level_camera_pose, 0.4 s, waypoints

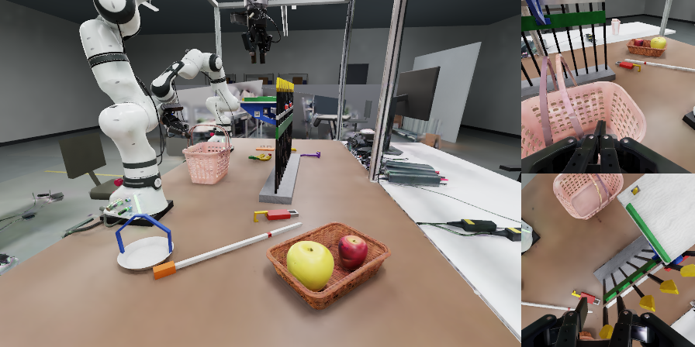R -9 -120 1049, 3 100 4, 74 -5 68, 40. L -377 214 1255, 73 48 -48, -55 0 -83, 0. Camera 454, 0 32 95, 100 0 0
R498470512503600504574495568040 L406553564573548452445500417000

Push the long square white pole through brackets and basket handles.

R498470512503600504574495567040 L396547569572550452444500417000
